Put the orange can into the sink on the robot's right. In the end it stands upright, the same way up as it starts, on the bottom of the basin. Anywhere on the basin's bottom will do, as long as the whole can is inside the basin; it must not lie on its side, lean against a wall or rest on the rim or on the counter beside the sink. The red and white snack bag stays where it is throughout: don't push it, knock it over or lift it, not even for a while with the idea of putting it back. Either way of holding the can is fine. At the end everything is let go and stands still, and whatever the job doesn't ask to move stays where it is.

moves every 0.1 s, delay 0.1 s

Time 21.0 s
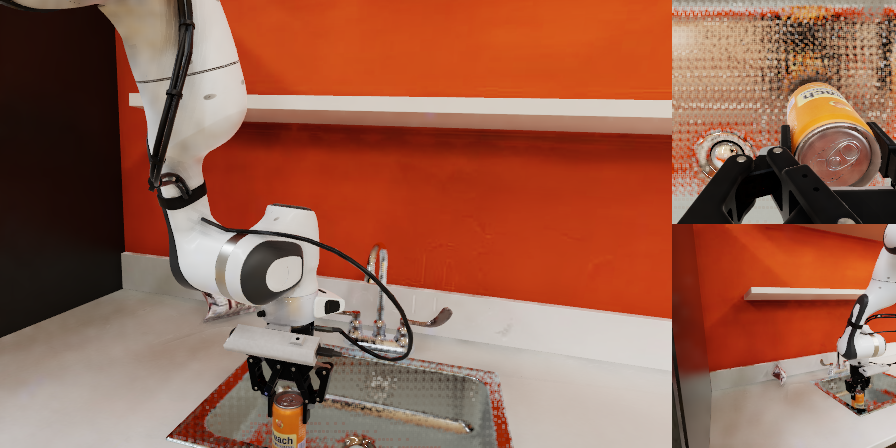C510 R488613409501600499404501526057e447461345

R500510500
R500510500
R500509500
R500506500
R500503500
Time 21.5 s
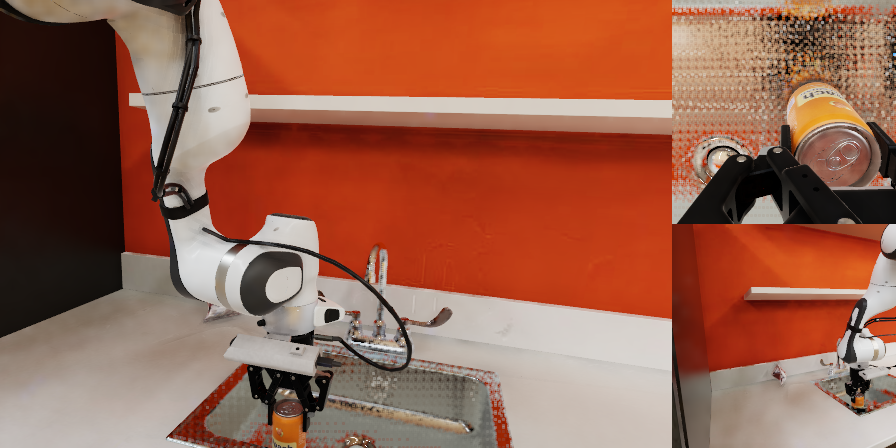C510 R488616409501600499404501526057e448463347

hold
hold
hold
hold
hold
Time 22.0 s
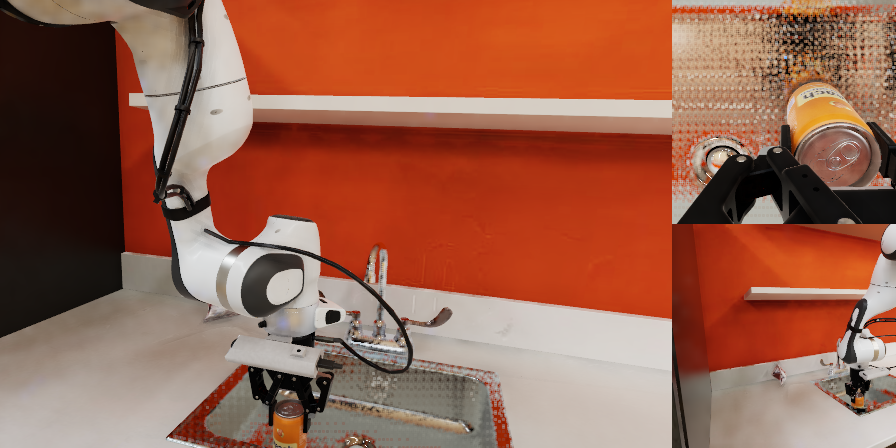C510 R489617409500600500404500527057e449464347

hold
hold
hold
R499500499500500500530
R499499500500500500530
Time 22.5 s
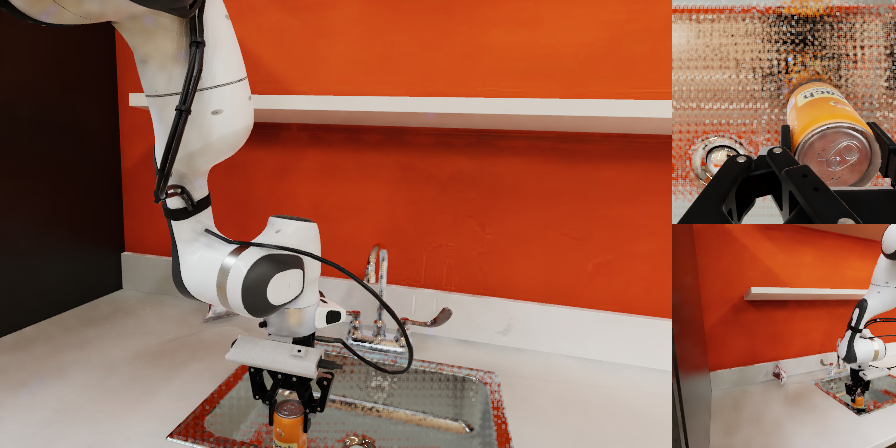C510 R489617409500600500404500527057e449464347

R499499500500500500530
R499499499500500500523
R500491499500500500513
R500482498
R500464498
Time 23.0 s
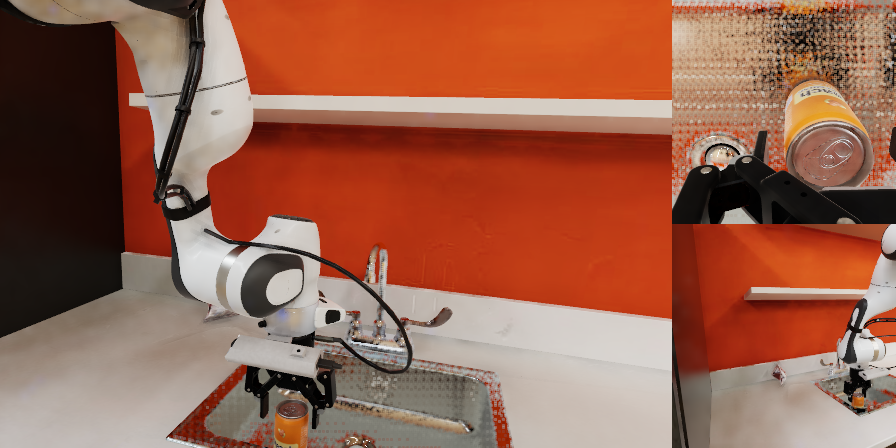C510 R489617410500600500404500526087e449463346

R499447498
R497430494
R496420490
R496423486497500501500
R495431484496500500500
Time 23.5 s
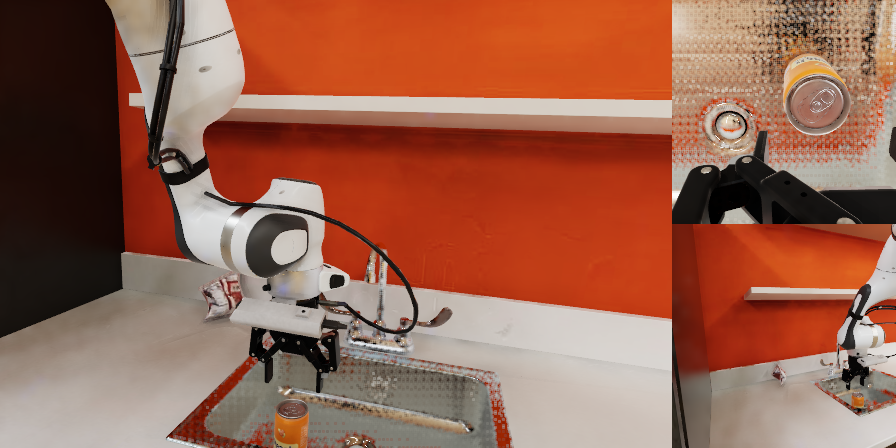C510 R490600414500600503404499526087e445456339

R495454483496501500500
R495474483496501500500
R495489484496501500500
R496496485495501499500
R497497487495501499500
